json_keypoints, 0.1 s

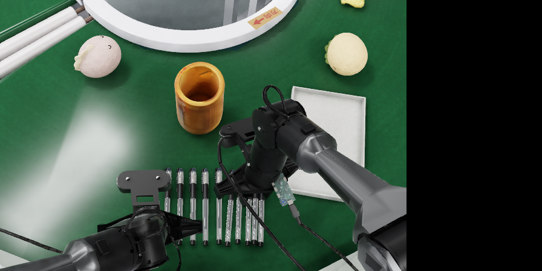R 289 -114 56, -16 6 -99, -39 92 12, 42. L 236 65 60, 38 2 -92, -5 100 0, 9. Camera 7 -9 850, 45 -1 -89, 0 -100 2
{"right": {"points": [308.2, -121.6, 174.1, 301.4, -142.8, 52.2, 277.5, -85.9, 59.5]}, "left": {"points": [189.8, 62.9, 171.2, 235.2, 79.5, 60.4, 236.6, 50.4, 60.5]}}

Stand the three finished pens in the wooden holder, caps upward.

{"right": {"points": [311.8, -121.8, 172.2, 304.7, -144.8, 50.5, 284.8, -84.8, 56.9]}, "left": {"points": [190.7, 91.9, 176.2, 231.3, 112.8, 64.3, 234.1, 84.0, 63.7]}}
